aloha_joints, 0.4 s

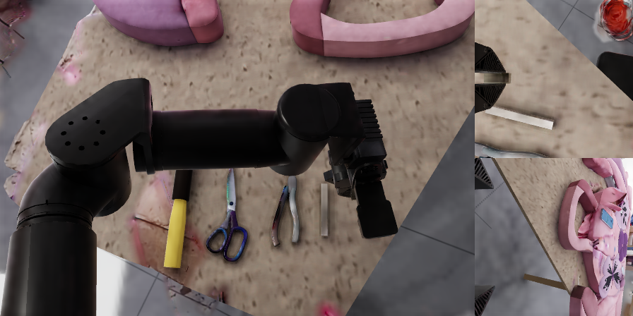R joints 26 -23 -73 -151 -5 72 88, 267 -448 316, 75 29 -59, 36 -93 0, 103. L joints 94 164 72 -94 -10 3 -71, 379 -37 63, 0 0 -100, -21 98 0, 12. Camera 149 0 858, 34 22 -92, 7 -98 -21
[1.647, 2.854, 1.259, -1.634, -0.171, 0.049, -1.231, 0.12, 0.449, -0.404, -1.274, -2.630, -0.094, 1.249, 1.529, 1.00]

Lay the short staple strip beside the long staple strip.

[1.679, 2.906, 1.181, -1.607, -0.262, -0.100, -1.160, 0.00, 0.449, -0.404, -1.274, -2.630, -0.094, 1.249, 1.529, 1.00]
